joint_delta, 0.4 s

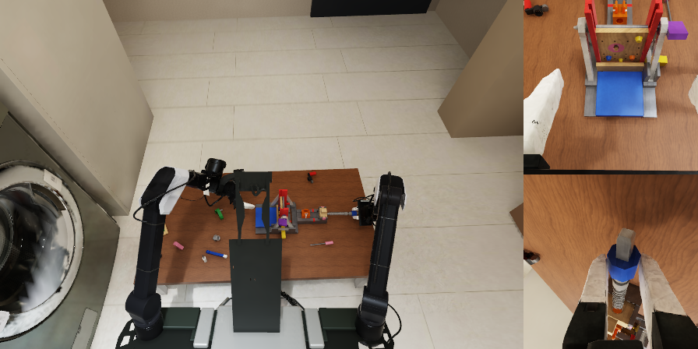R joints -20 118 -55 -20 34 75, 395 -403 328, 40 28 -88, -91 -1 -42, 23. L joints -24 113 -82 5 -44 60, 398 30 495, 0 -89 -46, -100 0 0, 100. Camera -175 -26 1455, 57 1 -82, 0 -100 -2

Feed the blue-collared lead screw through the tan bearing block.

R515495512489489511477 L500500500500500500501
